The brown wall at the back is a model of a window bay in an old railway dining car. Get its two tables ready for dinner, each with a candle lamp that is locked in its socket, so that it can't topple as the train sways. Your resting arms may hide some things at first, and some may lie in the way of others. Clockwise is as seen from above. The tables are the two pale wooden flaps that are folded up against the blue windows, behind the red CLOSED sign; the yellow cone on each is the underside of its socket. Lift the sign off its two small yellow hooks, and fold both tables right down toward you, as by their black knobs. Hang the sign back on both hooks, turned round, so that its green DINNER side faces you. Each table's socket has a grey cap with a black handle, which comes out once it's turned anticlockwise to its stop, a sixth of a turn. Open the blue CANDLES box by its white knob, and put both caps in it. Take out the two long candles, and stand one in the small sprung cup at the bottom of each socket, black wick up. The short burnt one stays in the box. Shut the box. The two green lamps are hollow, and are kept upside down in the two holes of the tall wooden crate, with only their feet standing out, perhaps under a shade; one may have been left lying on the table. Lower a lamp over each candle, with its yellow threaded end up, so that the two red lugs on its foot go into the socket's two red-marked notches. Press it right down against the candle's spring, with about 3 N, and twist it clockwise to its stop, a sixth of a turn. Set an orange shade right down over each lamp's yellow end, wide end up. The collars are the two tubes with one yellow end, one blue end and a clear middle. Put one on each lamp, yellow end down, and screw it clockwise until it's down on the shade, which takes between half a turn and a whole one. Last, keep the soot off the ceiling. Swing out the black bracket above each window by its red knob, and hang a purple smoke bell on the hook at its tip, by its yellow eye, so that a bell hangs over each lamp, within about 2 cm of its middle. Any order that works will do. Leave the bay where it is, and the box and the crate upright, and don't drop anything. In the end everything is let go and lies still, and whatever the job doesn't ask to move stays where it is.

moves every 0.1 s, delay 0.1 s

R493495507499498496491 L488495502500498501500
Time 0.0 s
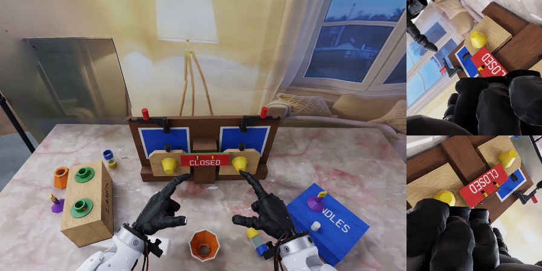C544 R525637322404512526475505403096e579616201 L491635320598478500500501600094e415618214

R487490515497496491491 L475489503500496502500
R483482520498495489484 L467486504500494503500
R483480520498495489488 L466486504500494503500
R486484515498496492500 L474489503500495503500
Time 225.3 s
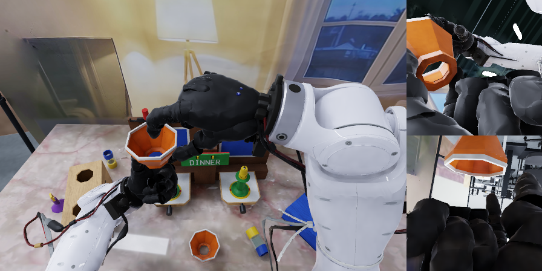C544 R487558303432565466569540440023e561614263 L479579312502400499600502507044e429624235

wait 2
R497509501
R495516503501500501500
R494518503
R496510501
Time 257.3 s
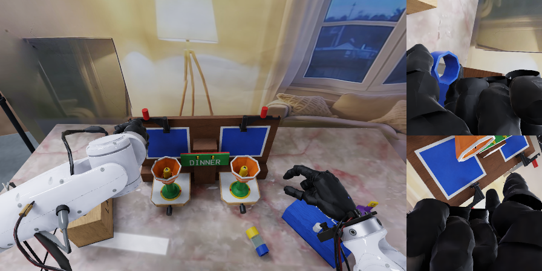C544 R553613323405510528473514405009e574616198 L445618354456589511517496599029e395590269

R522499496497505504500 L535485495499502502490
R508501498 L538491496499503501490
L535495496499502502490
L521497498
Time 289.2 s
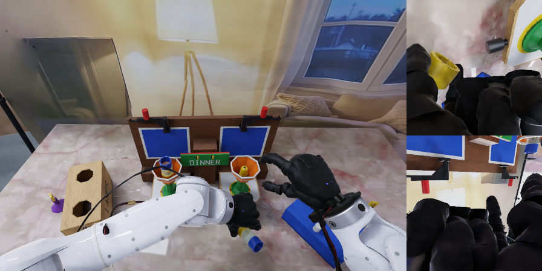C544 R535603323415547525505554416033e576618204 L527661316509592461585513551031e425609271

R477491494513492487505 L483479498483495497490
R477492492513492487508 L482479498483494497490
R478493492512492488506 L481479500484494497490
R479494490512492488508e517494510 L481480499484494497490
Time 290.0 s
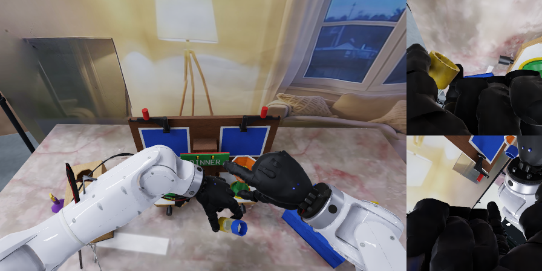C544 R518599317432568529545569444049e585616212 L512644312523560424578535552031e416605272

R482497489513492488500 L480480499483494497490
R483498488513492488500 L479481500484493498490
R484499487513491488500 L479482499483493498490
R485499487513491488500 L480481498483494498490
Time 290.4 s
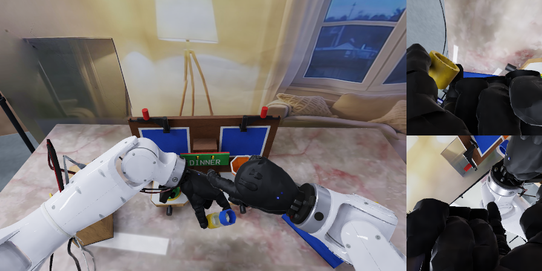C544 R511598313442574535563568462050e590613216 L505635310532538413576545548031e411603272

R486499487512492488500 L479482498483494498490
R491499492507495493500 L488490500491496499490
R493499493507495494500 L489492501492497499490
R493501492508495492500 L488489498489497498490
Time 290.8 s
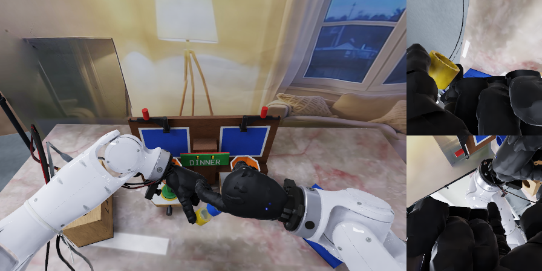C544 R507598309449576540575562477050e594611219 L498628309538520410574552543031e407601271

R492501491508495492500 L486490500489496499490
R495500494504497496500 L492495500494497500490e499502496
R497500496503497497500 L494497500495498500490e500503496
R497501496504497496500 L495495498494498499490
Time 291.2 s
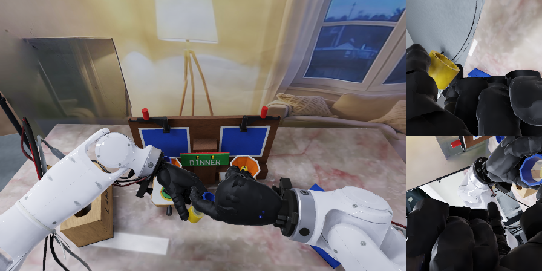C544 R505599307454577544581557486050e597609222 L494625309541509409573556539031e406600270

R497501496504497496500 L495495499494498499490
R496500495504497497500 L494497499495498499490
R497500496504498497500 L495497499495498499490
R497500496503498497500 L494497499495498500490
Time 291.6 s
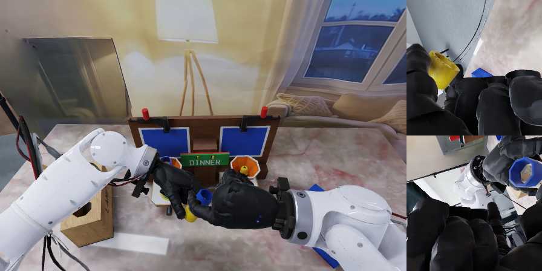C544 R504599305456577546584553492050e599608223 L492622308543502410573557536031e405600269

R497500496503497496500 L494496500495498500490
R498500497502498498500 L496498500497499500490
hold
hold
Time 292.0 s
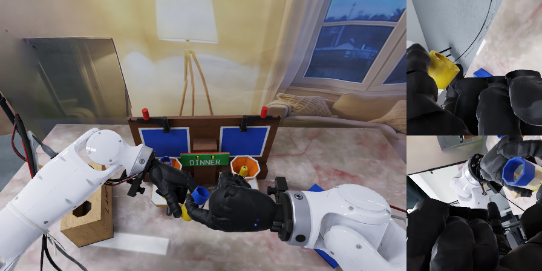C544 R503599304457577548586551496050e599607224 L491620308545498410573559535031e404600268

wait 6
R496507506500502499500
R493512511500504499500
R492512512499504499500
R495507507
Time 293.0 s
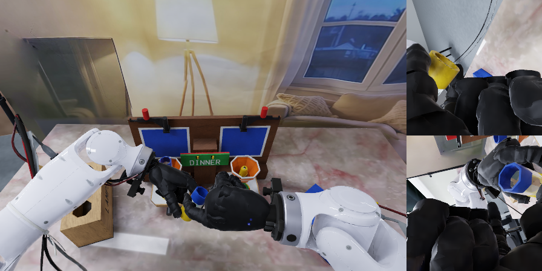C544 R501602307460578549587549493050e598608225 L491621308545497411573559535031e404600268

R496505506
R497505507
R496505506
R496505506
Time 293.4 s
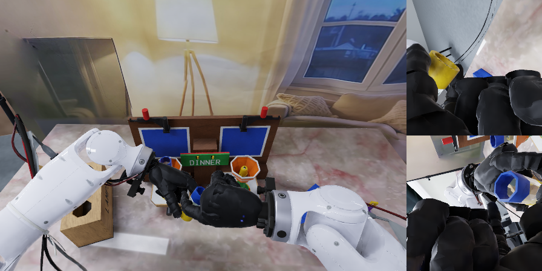C544 R500605309461578549587548491050e596610227 L491621308545497411573559535031e404600268

R497504505
R498504505
R497504505
R497503504
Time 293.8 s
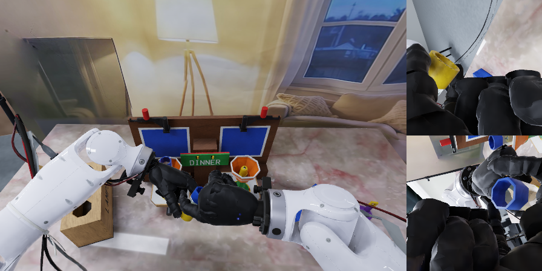C544 R499607311461578549587549491050e595610228 L491621308545497411573559535031e404600268

R498501502500501501460
R499499502501501501460
R500499501500500500471
R500499501500500500471
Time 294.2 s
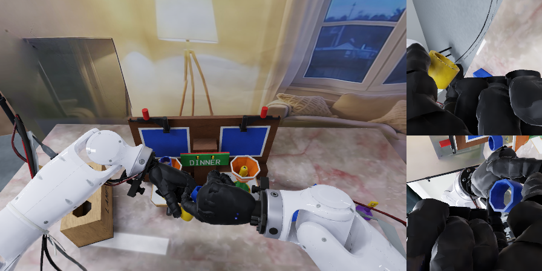C544 R498608311461578549587549491032e595611229 L491621308545497411573559535031e404600268

R500499501500500500471
hold
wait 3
Re510491505
Re521481511
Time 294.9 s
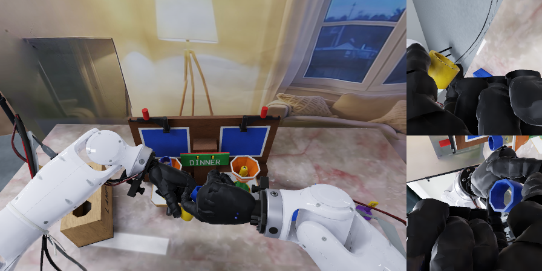C544 R498608312461578549587549491032e596610229 L490621308545497411573559535031e404600268

Re525476514
Re524473515
Re525470517
Re525466518
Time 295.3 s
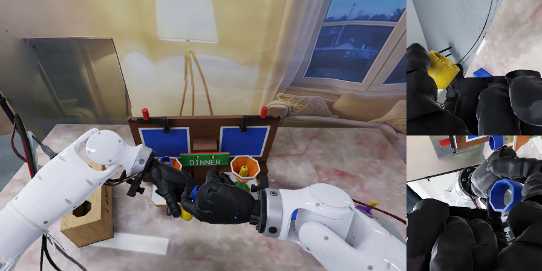C544 R498608312461578549587549492032e603603234 L490621308545497411573559535031e404600268

R502501500e524463519
R502501501e520468516
R503501501
R504501501
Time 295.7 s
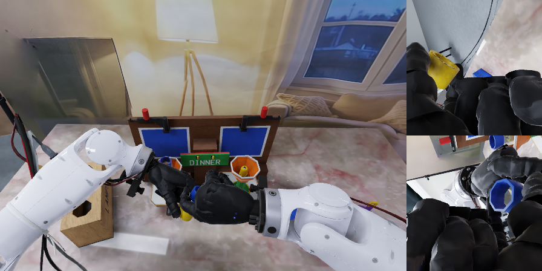C544 R497608312461578549587548493032e609595239 L490621308545497411573559535030e404600268

R504501501
R503501502
R502501502
R502501502
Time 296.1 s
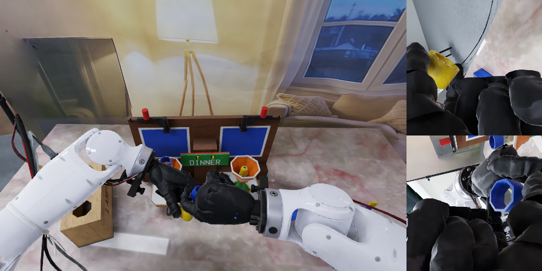C544 R498607311461578549587549492032e610592240 L491621308545497411573559535030e404600268

R502501501
R501501501
hold
hold
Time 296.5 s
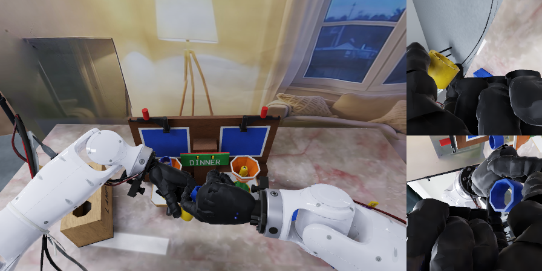C544 R498607311461578549587549492032e611591240 L491621308545497411573559535030e404600268

hold
L500501500500500500530
L500501500500500500530
L500500500500500500522
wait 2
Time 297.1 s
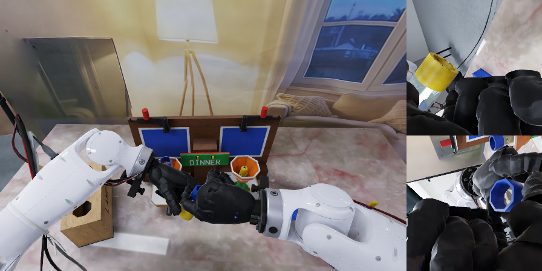C544 R498607312461578549587549491032e611591240 L491621308545497411573559535054e404600269

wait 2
L498495506
L495491512
L491486521
L489482527
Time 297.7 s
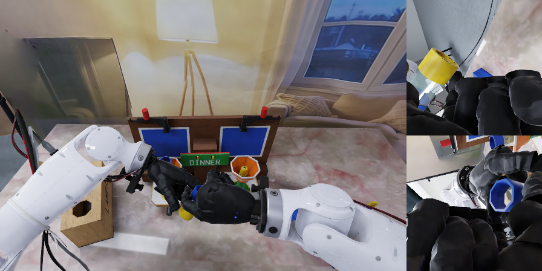C544 R498607312461578549587549491032e611591240 L489619310544497410573560534054e404599270

L487478529503496500500
L487475529505493500500e490480509
L490481521504494500500e488482506
L488482520506493501495
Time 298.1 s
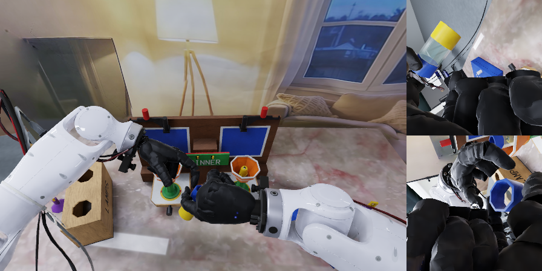C544 R498607312461578549587549491032e611591240 L485611321549500413571558540054e404594275

L487479521508491500495
L488480519507491500500
R505500508502498497490 L488480520508491500500
R509499516504497494490 L486478522510489500500
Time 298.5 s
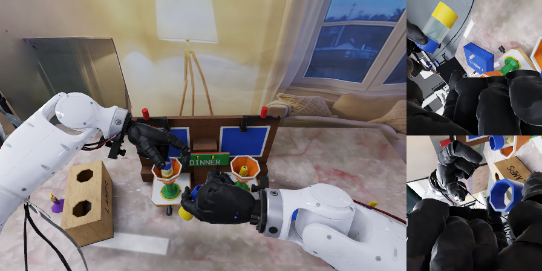C544 R498608312461578549587548492032e611591240 L481604329559507420566553553051e400589274

R509498518504498494490 L488480519508491500500
R512496521505496493490 L487482519508491499493
R515496525507495491490 L486481524510490499493
R513495523506497493490 L487484520509491499500
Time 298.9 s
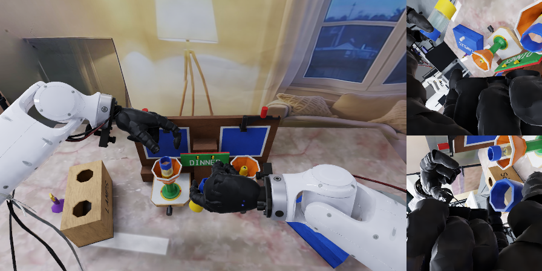C544 R503608319467579551592539500032e611589244 L476596337570516430558545568046e396587273

R514496523506496493490 L488486521509492499500
R518498527507493491490 L486486525510490498500
R516497524506496493490 L487489521508492498500
R516498524506496494490 L487492521508493498495
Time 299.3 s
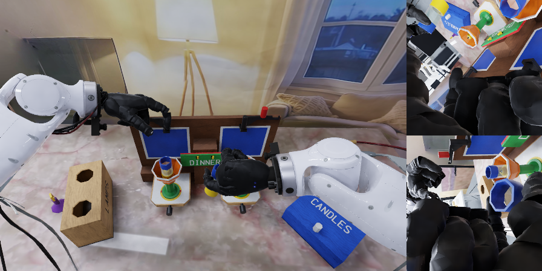C544 R510607328472578556596527509032e610586250 L471590347578522442550534580044e394585271

R519501525507493492490 L486493526510491498495
R519500527507495493490 L487494524509492498500
R518501526507496494490 L487496523509493497500
R519505525507495494490 L487497525509492497500
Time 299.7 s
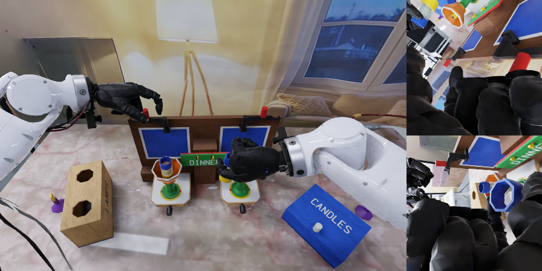C544 R518608337476576561597516519032e609584255 L467587356585526454542521588039e393586271

R519506524506495494490 L488498524508492497500
R510503515503497497490 L493499514505496498500
R508503512502498498490 L494500511504497498500
R508505511503497497490 L494500512504497498500
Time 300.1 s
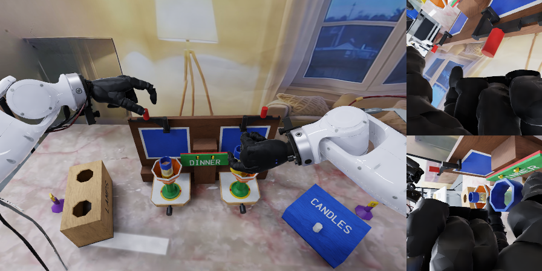C544 R525610344477573564596507526032e608582259 L463587364589527464535511593039e394587270

R509505512503498497490 L494500511504497498500
R506503509502498498490 L495500510503497498500
R505503508502499498490 L496500508503497499500
R504502507 L497500507502498499500
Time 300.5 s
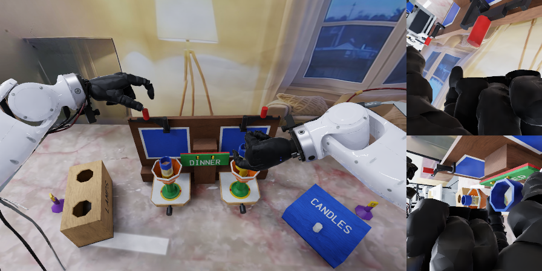C544 R529612348478572566596503529032e607582261 L461586368591526469531505595039e395587271

R503502505501499499490 L497500505502499499500
R503502505502498499490 L497500506502498499500
R503502505 L497499506502498499500
R503502505501499499490 L498500505502498499500
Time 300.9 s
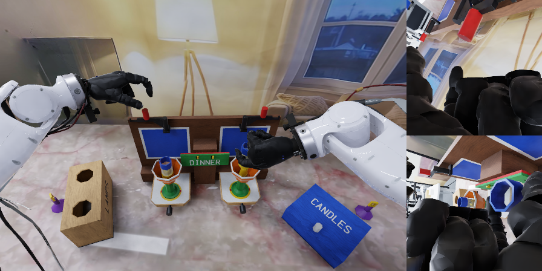C544 R531613350479571567595500530031e606581262 L460586371592526472529502596039e395588271

R501501503 L498501503
R498499501
R498499500
R498499500
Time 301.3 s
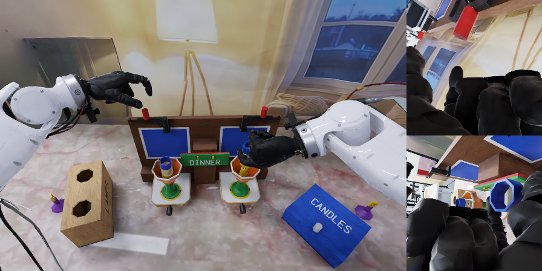C544 R532614351479571567595499530031e606581262 L459587371593526473527500596039e395588271

R498500500
R498500500
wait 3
R500500499500497500490
R500500499500494500490
R501501500500491500490
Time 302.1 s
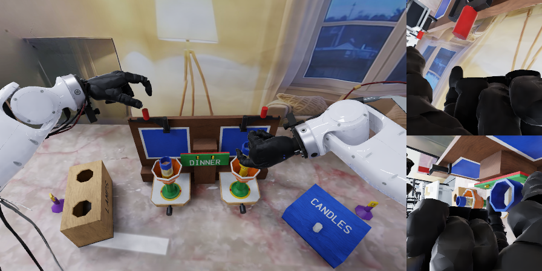C544 R531614351477571566594499534031e605581263 L459587372593526474527500596039e395588271

R501501500500489500490
R501501501500489500490
R501500501500489500490e493488515
R501500501500494500490e497489509
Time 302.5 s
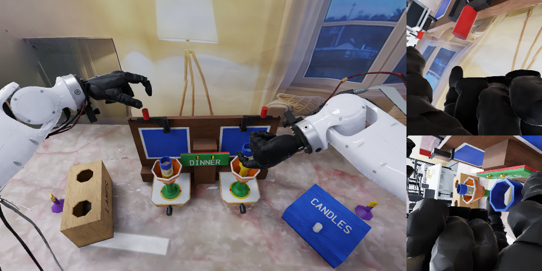C544 R531614350466571562587500549031e603580268 L459587372593526474527500596039e395588271

R502501502
hold
hold
hold
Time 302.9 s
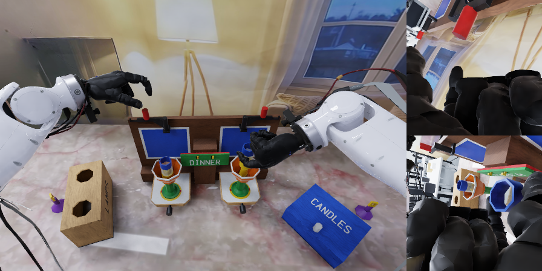C544 R531614350464571561586499552031e602578270 L459587372593526474527500596039e395588271

hold
R500506500500498499490
R500512500501497499490
R500517500
R500517499e500496502
R500515499e501493502
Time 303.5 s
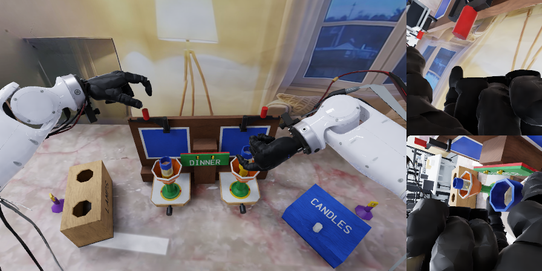C544 R531618350463570561584498554031e601579271 L459587372593526474527500596039e395588271

R503512499
R503509500
R502508500
R501506500
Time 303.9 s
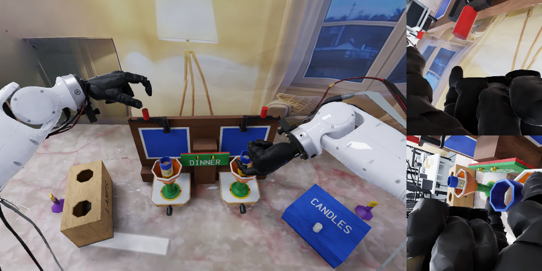C544 R531623350463570560584498554031e601577271 L459587372593526474527500596039e395588271

R500507500e501493503
R500508500e501491503
R503509499
R503505500
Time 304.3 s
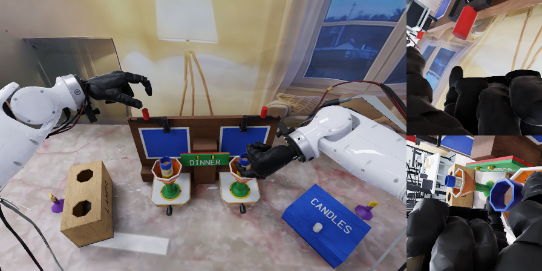C544 R530625350462570561584498554031e601576272 L459587372593526474527500596039e395588271

R502504499
R502504499
R502504498
R502504498
R502504498
R502504499
R501504499
R501504499
R502504498
R502504498
R501504498
R501504499
R501504499
R501504498
R501504498
R501503498
R501503499499506500490
R500502500500513500490
R500502498500514500490
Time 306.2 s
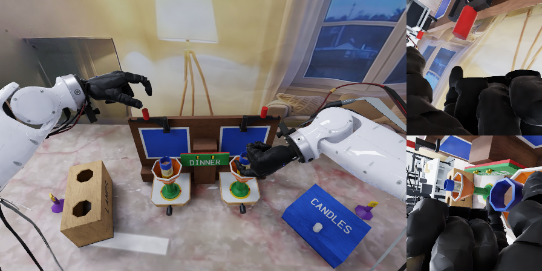C544 R531625351467570563588498548031e602576270 L459587372593526474527500596039e395588271

R500502497500513500490
R500501497500512500490
R499501497499512500490
R499501497499512500490
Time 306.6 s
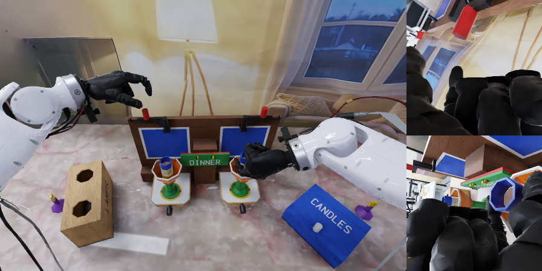C544 R531625352480570569595498530030e607576264 L459587372593526474527500596039e395588271

R500501497500512500490
R500502497500513500490
R499502497499513500490
R499501497499512500490
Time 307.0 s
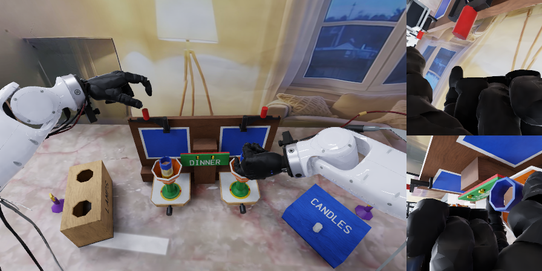C544 R531625352494570572599498511030e610576260 L459587372593526474527500596039e395588271

R499501497499512500490
R499502497499512500490
R499501497500512500490
R499501498500512500490
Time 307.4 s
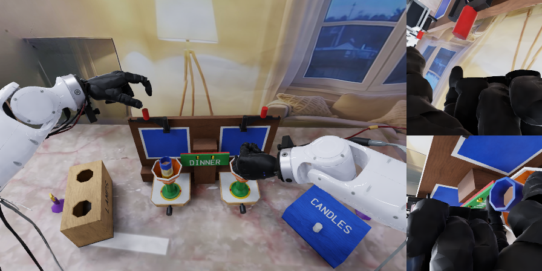C544 R531625352507570571600498492030e611576257 L459587372593526474527500596039e395588271

R499501498499512500490
R499501498499513501490
R498502497500513501490
R498502497500512500490
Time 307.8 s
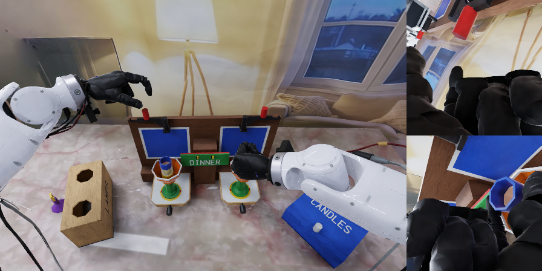C544 R532626352521570569596498473030e611578256 L459587372593526474527500596039e395588271

R498501498499512500490
R498501498499512500490
R498501498499512501490
R498502498499512501490
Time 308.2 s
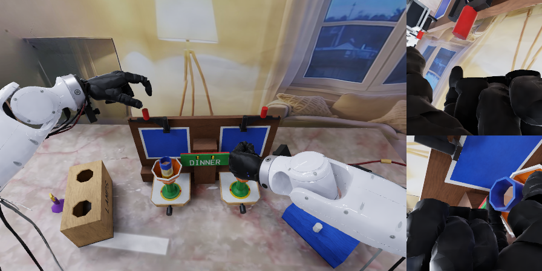C544 R532626352533570564590498456030e609582256 L459587372593526474527500596039e395588271

R498502498499513500490
R497501498499513500490
R497501498500512501490
R498502498500512501490
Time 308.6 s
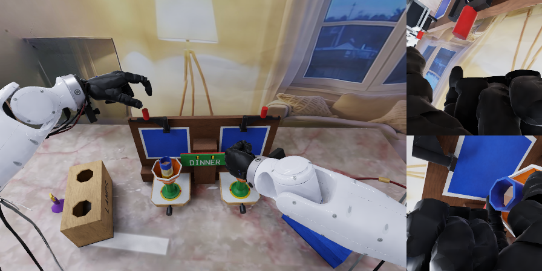C544 R532626352545569556579498439030e606587258 L459587372593526474527500596039e395588271

R498502498499512501490
R497502498499512501490
R497502499499512501490
R498502499499513501490
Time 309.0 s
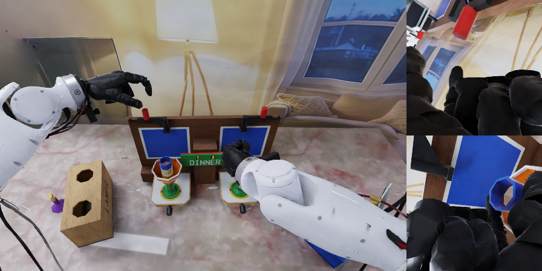C544 R532626351554569547567498426030e600592261 L459587372593526474527500596039e395588271

R498501499499513500490
R498502499499512501490
R498501500499512501490
R498501500499513501490
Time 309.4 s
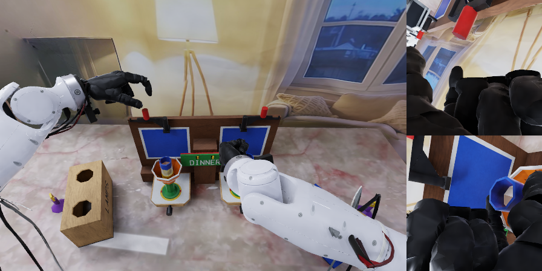C544 R532626351562569536552498414030e593598264 L459587372593526474527500596039e395588271

R498502500500513501490
R498502500500513501490
R498502500499513501490
R498502500499513501490
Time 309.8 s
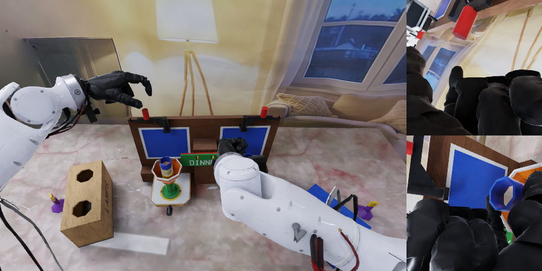C544 R532626351568569523534498406030e584602267 L459587372593526474527500596039e395588271

R499501500500513501490
R499501500500513501490
R499502500499513501490
R499501501499513501490e473510501
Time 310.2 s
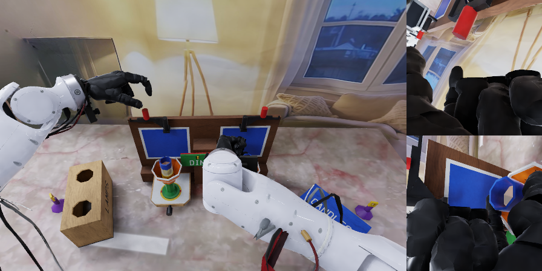C544 R532626351571569510516498401030e575605270 L459587372593526474527500596039e395588271

R499501501500513501490e472510500
R499502500500513502490
R499502500499513501490
R499502500499513501490
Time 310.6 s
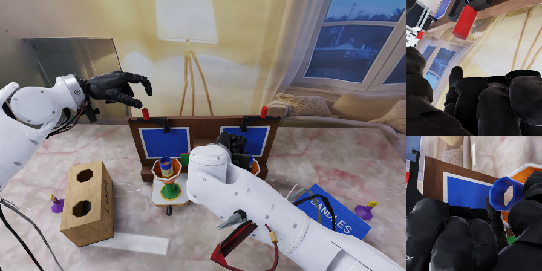C544 R532626351572569497498498400030e564607271 L459587372593526474527500596039e395588271

R499501501500513501490e471504499
R500501501500514501490e466508494
R500503499499514502490
R500503499499508502490
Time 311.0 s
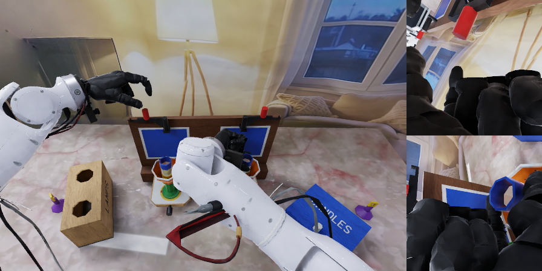C544 R532626351571569484479499402030e554609271 L459587372593526474527500596039e395588271

R499503499499503501490e490503496
Re495502497
hold
hold
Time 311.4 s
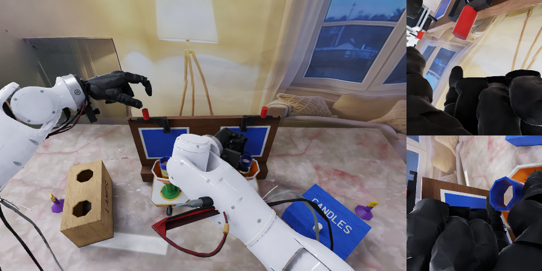C544 R532626351570569481474499403030e548610270 L459587372593526474527500596039e395588271

hold
R500501500499500501523
R500501500499500501523
R500501500500500501518
hold
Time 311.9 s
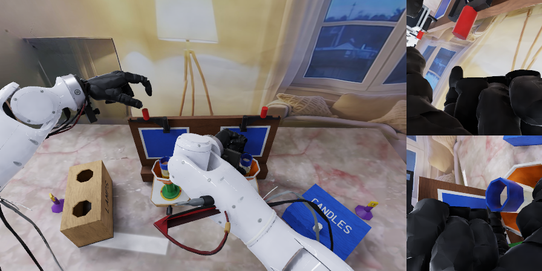C544 R532627351569570480474497403046e548610270 L459587372593526474527500596039e395588271

hold
hold
hold
R500498500501495506500
